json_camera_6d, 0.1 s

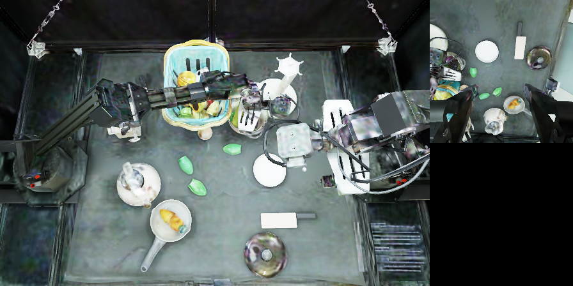R 199 35 575, -10 31 95, 5 95 -31, 61. L 120 -73 957, 27 35 90, 24 -93 29, 35. Camera 910, 1 -31 -95
{"right": {"position": [0.199, 0.035, 0.575], "rotation": [0.994, -0.017, 0.110, 0.050, 0.951, -0.306], "gripper": 0.061}, "left": {"position": [0.120, -0.073, 0.957], "rotation": [-0.935, -0.134, 0.329, 0.236, -0.926, 0.294], "gripper": 0.035}}

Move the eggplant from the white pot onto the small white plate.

{"right": {"position": [0.199, 0.035, 0.575], "rotation": [0.994, -0.017, 0.110, 0.050, 0.951, -0.306], "gripper": 0.061}, "left": {"position": [0.125, -0.075, 0.945], "rotation": [-0.916, -0.111, 0.386, 0.236, -0.926, 0.294], "gripper": 0.000}}
